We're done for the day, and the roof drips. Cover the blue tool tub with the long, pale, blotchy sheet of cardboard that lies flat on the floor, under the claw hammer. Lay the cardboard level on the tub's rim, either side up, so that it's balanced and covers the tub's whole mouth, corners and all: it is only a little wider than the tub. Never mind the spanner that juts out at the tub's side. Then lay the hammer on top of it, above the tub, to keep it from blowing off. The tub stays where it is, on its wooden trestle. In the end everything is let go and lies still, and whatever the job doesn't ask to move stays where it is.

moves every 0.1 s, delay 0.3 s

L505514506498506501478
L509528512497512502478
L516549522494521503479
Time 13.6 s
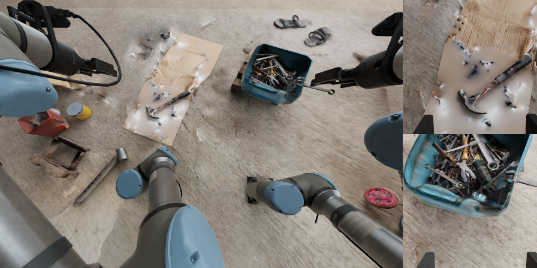C573 R599589319505589544600499492088 L411587332503588548600500494088

L519560527493525504495
L523569531492529505500
L523571531493530505500
L523571531492531505500
L523571531492530505500
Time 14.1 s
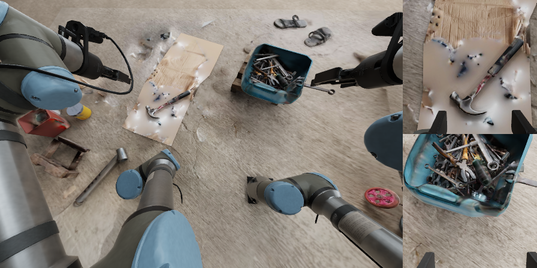C573 R599589319505589544600499492088 L417605341511591539595503468065

L522569530492530505500
L522569529492529504500
L518557524493525504500
L515545521495519503500
L507522511498510502500
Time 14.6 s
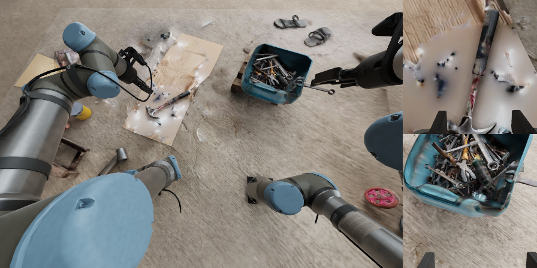C573 R599589319505589544600499492088 L427637355518596520569503427065

L503509505499504500500
hold
hold
hold
hold
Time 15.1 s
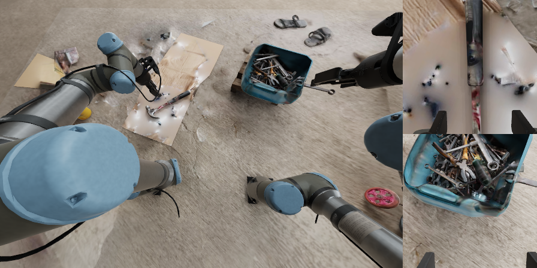C573 R599589319505589544600499492088 L432652361518598510552500414065

L503515503
L506531504
L512552505
L514560505
L513558504
L510549503500499500500
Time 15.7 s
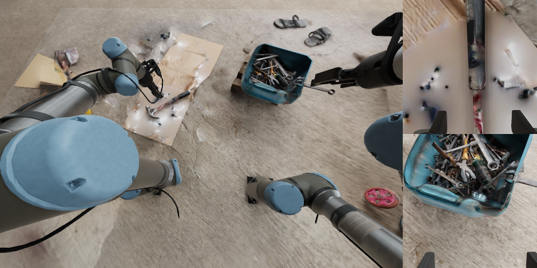C573 R599589319505589544600499492088 L433658362518598511552500414065

L508540503
L508538503
L506525502500500500492
L504514500500500500492
L502504499500500500483
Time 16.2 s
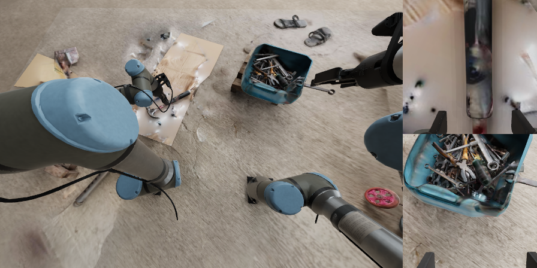C573 R599589319505589544600499492088 L437681364518598511552500415065

L501503499499500500490
L501501499499500500491
hold
hold
hold
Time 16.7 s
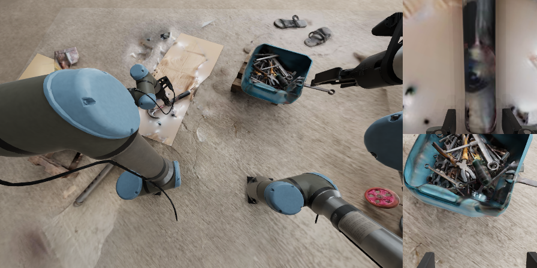C573 R599589319505589544600499492088 L438686365518598511552500415048

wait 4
L500500500500500500491
L500500500500500500491
L500499500500500500479
L500498500500500500487
L500496500500500500462
L500494501501500500466
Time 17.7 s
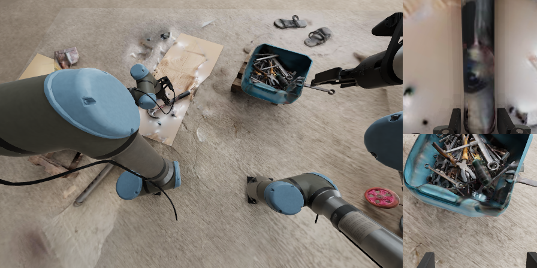C573 R599589319505589544600499492088 L439686364518598510552499415038

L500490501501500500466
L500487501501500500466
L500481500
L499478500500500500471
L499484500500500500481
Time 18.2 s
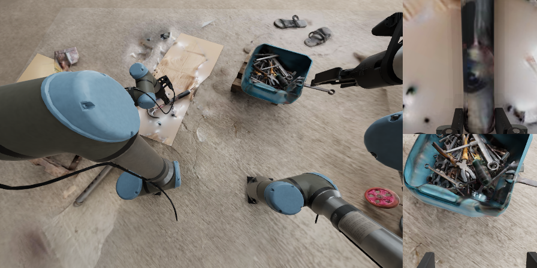C573 R599589319505589544600499492088 L439684364518598511552500415032

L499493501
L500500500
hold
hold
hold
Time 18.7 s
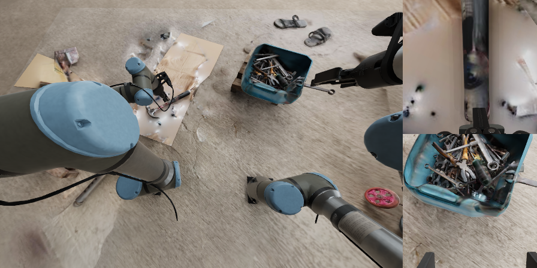C573 R599589319505589544600499492088 L439678364518598511552500415000

L500501500498500503540
L499502500497500505540
L500503500495500508540
L499504499494500509540
L500507500494500509539
L500509500494500509526
L500514500496500506514
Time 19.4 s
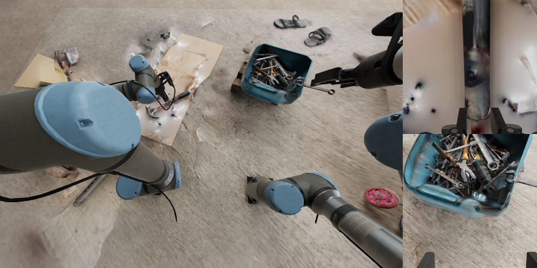C573 R599589319505589544600499492088 L439678364511599507552500415033

L500517500497500505500
L500518500
L501517499
L500512500500500500492
L500509499500500499492
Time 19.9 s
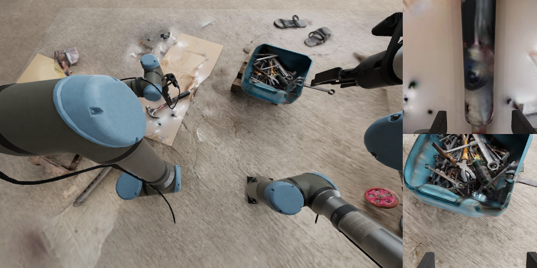C573 R599589319505589544600499492088 L438684364500600500552500415066

L500504500500500499483
L500502499500500500490
L500501500500500500482
L500500500500500500490
L501500500500500500479
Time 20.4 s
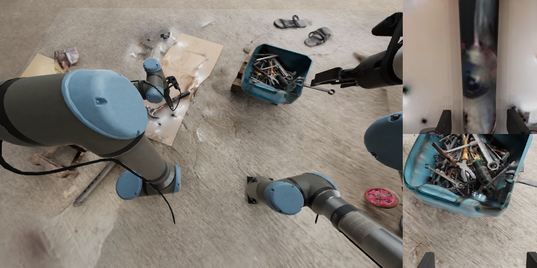C573 R599589319505589544600499492088 L438688364500600500552500415053

L500499500500500500487
L500498500500500500461
L500497500500500500466
L500494500500500500466
L500492501500500500465
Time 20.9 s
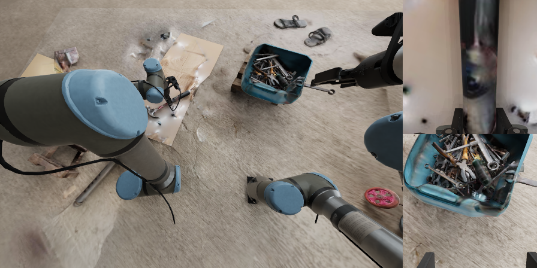C573 R599589319505589544600499492088 L438688364500600500552500415035

L500488501
L500486502
L500481502
L500478502
L500484501
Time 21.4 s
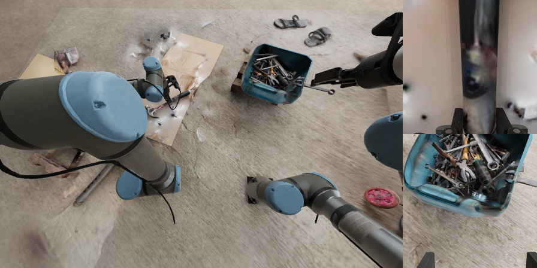C573 R599589319505589544600499492088 L438685364500600499552499415035

L500492501
L500498501
hold
hold
hold
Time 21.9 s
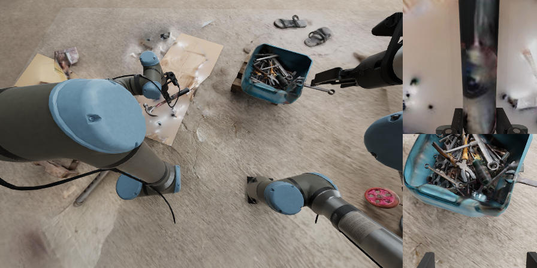C573 R599589319505589544600499492088 L438679364500600499552499415035

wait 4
R488502508499501500500 L487493507
R477505516497502501500 L475486514
R458509529495503501500 L453482526500496500490
R449511535494504501500 L442485532500493500490
R440513541493505501500 L431492538500490500490
R440513541493505502500 L431498538500489500490
R439514542493505502500 L429502539500488500490
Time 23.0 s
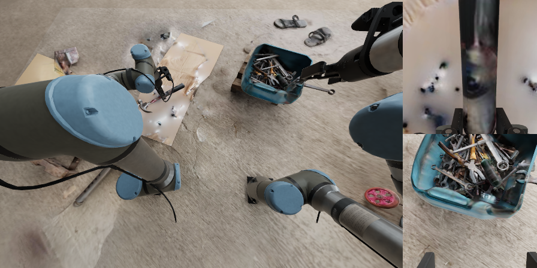C573 R589591326505591541599499489088 L427674370500600500555500416035

R439514542493505502500 L429502539500487500490
R438515542492505501500 L429503539499487500490
R438515541492505502500 L429502538499487500490
R438516541493505502500 L429502538499488500490
R439517541493505502500 L429503538500488500490
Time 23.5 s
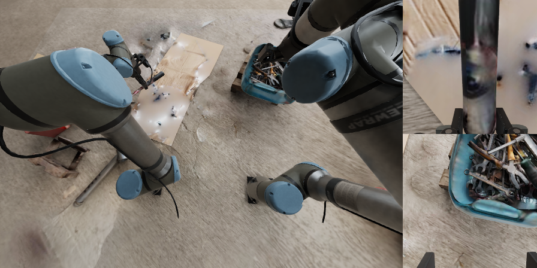C573 R561597345506595530598500481088 L395672389500600500569500427035

R439519542494503502500 L429504539500487500490
R439519541494502503500 L429505538500487500490
R438520541495502504500 L440518533500490500490
R438519541495502504500 L450532527500493500490
R439521541495502504500 L471538515499497499490
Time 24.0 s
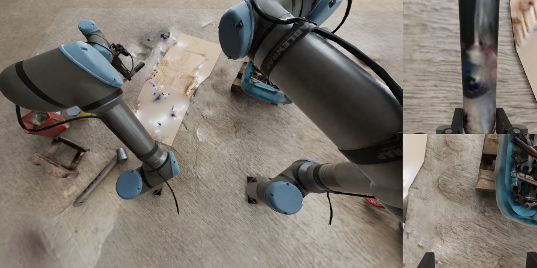C573 R534605364504598519597501474088 L362673407500600500582500443035

R440521541495502504500 L483532509
R439523541495502504500 L496524502
R439523540495502504500 L498519502
R440523539495502504500 L500511500
R442522539495502504500 L501507499
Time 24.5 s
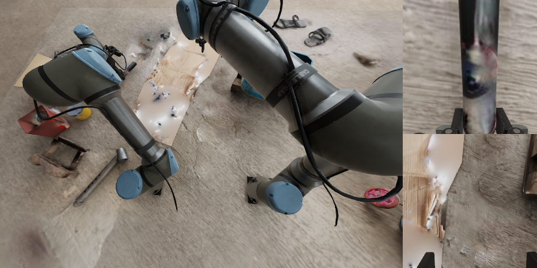C573 R506614383498599511596505471088 L346685416501600500586499449035

R453519532495501503500 L501503499
R462516525496501503500 L501502499
R480509512 L501502499
R491505505 L501502499
hold
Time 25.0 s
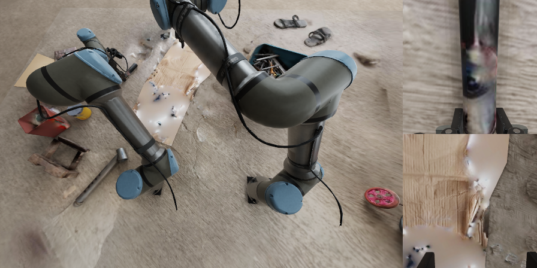C573 R481623400493600504594508468088 L345688416501600500586499449035

hold
hold
R499515497 L500500500500500500540
R499529494 L500499500500500500540
R499551492 L500499500500500500540
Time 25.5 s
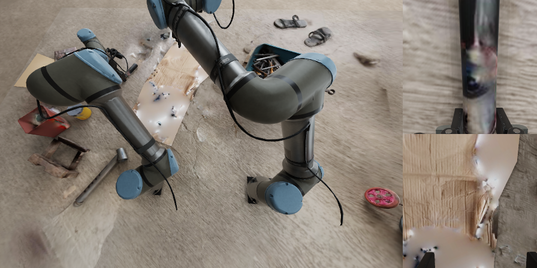C573 R478624402491600503594509467088 L345688416501600500586499449035

R499560493 L500498500500500500540
R500572495 L500484500500500500532
R500574498 L500470500500500500519
R500573500 L518461506500499500507
R500574500 L536464511
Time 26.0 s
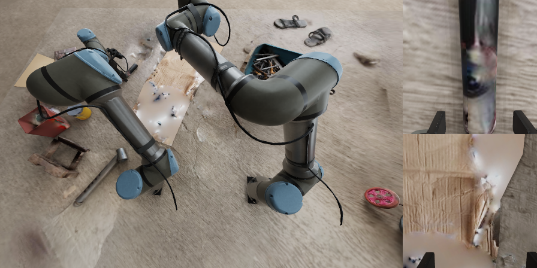C573 R477644400492600502594509467088 L345688416501600499586499449074

R500561499 L559482517499498498500
R500551499 L566497519499498498500
R500540500 L573509520499498497500
R500538500 L573512519499498498500
R500524499 L571514518498498497500
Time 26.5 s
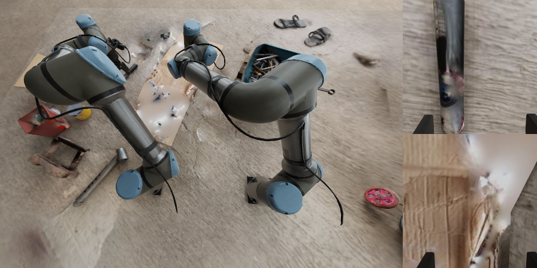C573 R477674400491600503594509467088 L359676420502600499587498451088

R500511499 L569514518498498497500
L560513517499499497500
L553514514499499498500
L542514512
L538514511499499499500
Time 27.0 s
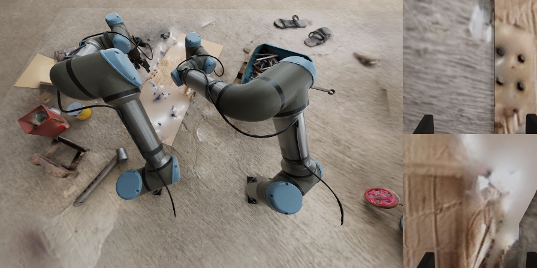C573 R477686400491600503594509467088 L392681429506600497588493454088

L523509506
L510504503
hold
hold
R501507500 L502504499
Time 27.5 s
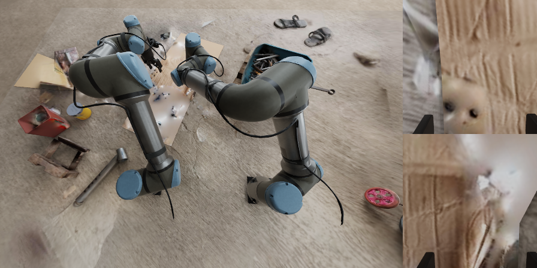C573 R477686400491600503594509467088 L408686433508600496589491455088

R502514499 L503509498
R502517499 L503512498
R502515500 L502511499
R501510500 L501508500
R501506500 L501506500
R501504500 L501505499
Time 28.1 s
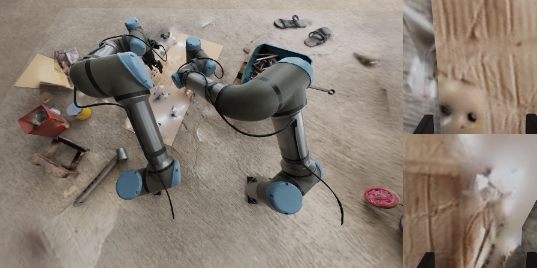C573 R478690399491600503594509467088 L409689433508600496589491455088

R501504500 L501504499
R500503500 L501503499
hold
hold
hold
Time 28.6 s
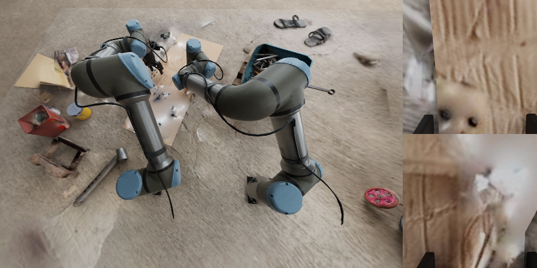C573 R478692399491600503594509467088 L409691433508600496589491455088

hold
L502500500
L503500499
L503500499
L503500499
L503498499
L503498498
L503498498
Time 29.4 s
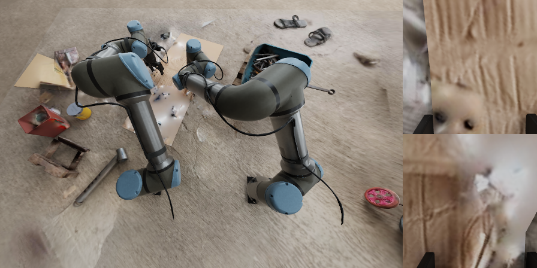C573 R478693399491600503594509467088 L410692432508600495589491455088

L504498498
L504498499
R500499500 L504498499
R499497501 L504497499
R498496501 L504496499
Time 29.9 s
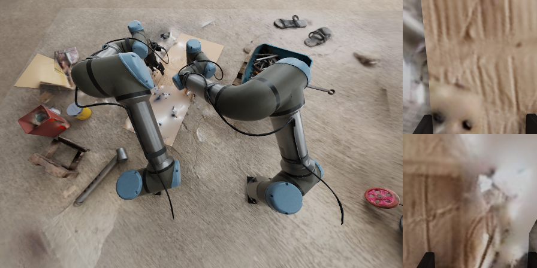C573 R478693399491600503594509467088 L411692432508600496589491455088

R497492502 L503492499
R496489502 L503490500
R496485502 L503486500
R496481502 L503484500
R496480502 L503483500
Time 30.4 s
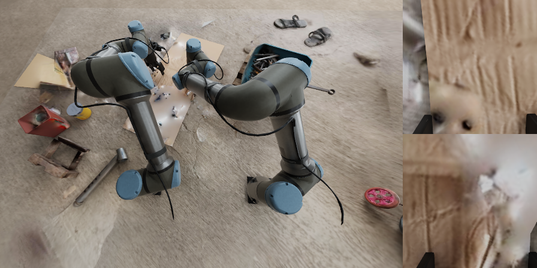C573 R478692399492600502594508467088 L411691431508600496589491455088

R496482502 L503486500
R496487502 L503491500
R496491502 L503495500
R496493502 L503497500
R496493502 L503497500
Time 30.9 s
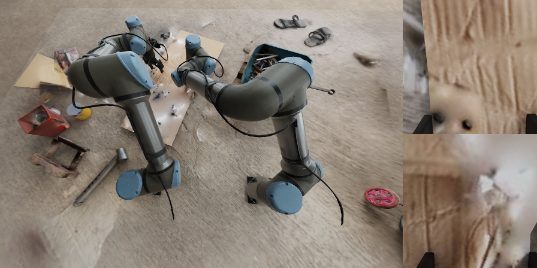C573 R478688399492600502594508467088 L411685431508600496589491455088

R496493502 L503497500
R496493502 L503497499
R496493502 L503497499
R496493501 L503498499
R496494501 L503498500
R496494501 L503498500
R496494502 L503498499
R496494501 L503499499
R496494501 L503499499
R496494501 L503499499
R496494502 L503499499
R502483500 L509488498
R508472498 L515476496
R516457496 L524461494
R520451496 L527453494
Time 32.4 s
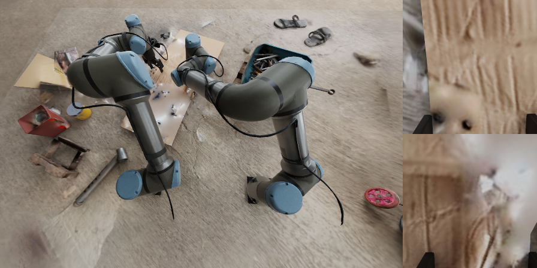C573 R478687399492600502594508467088 L411685431508600496589491455088

R523445495 L530447494
R524444494 L531446493
R524443493 L532446493
R524444493 L531446493
R525445493 L532447493
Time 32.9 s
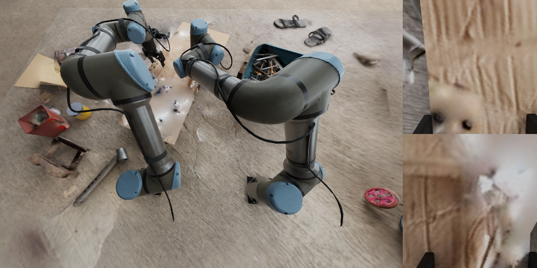C573 R487669397492600502594508467088 L420667429508600495589491455088

R527446493 L534447492
R532450492 L539452491
R536454491 L543456489
R545463488 L552465487
R551469485 L559470486
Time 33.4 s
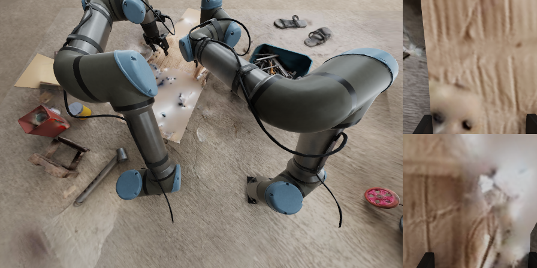C573 R500646394492600502594508467088 L434644426508600495589491455088

R558480483 L566481485
R560488482501501501500 L567488484500501499500
R562494483 L569494483
R562495483 L569496483500502500500
R562496483501501500500 L568497483
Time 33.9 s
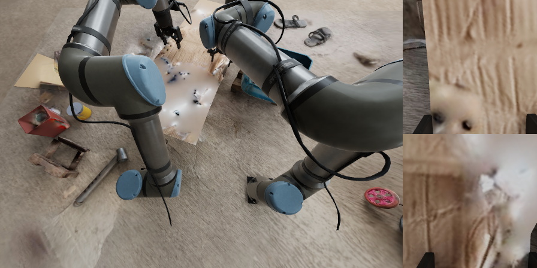C573 R524633388492600502594508467088 L457632420507600495589491455088

R561497483 L568497483
R561497483 L568499483
R562497483 L569499483500501499500
R562496483500501501500 L569500483
R562497484 L568499483500502499500
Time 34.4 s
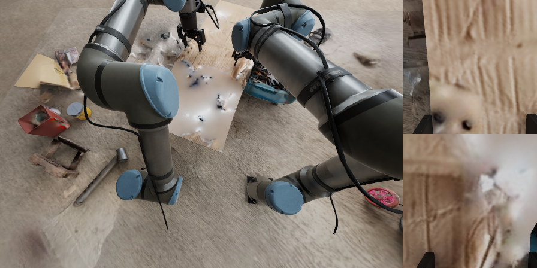C573 R553633379492600503593508465088 L487631413507600495588492454088

R562497483 L569499483
R562498482501501501500 L569499483
R562497482 L569499483
R562498483 L568499482500502499500
R562497483 L568499482
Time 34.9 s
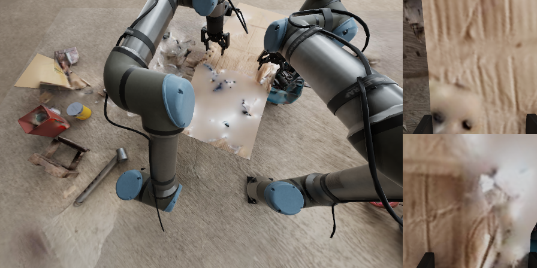C573 R582633371492600502593508464088 L517631406507600496587492452088

R562498482501501500500 L568500482
R556498484 L563500484
R551499486 L558501485
R538505490 L544507488
R528513493 L533514490500501500500
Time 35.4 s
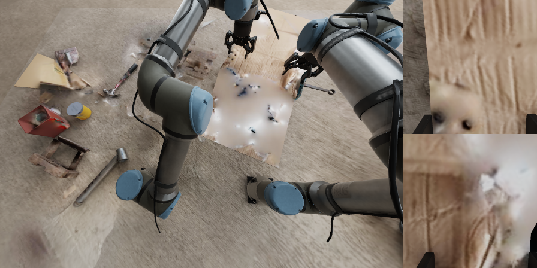C573 R612633363492600503592509463088 L547631398508600496587491451088

R512517498 L517518493
R504518500 L509516497
R498512501 L503512498
R498509501 L503505498
R498505501 L503502497
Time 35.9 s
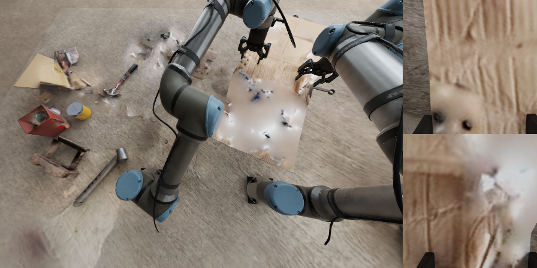C573 R626638359492600503592509462088 L562637395507600496586492450088

R498506501 L503503497
R499503501 L502500498
R500501500 L501498499
R502499499 L499496500
R503499498 L497496502
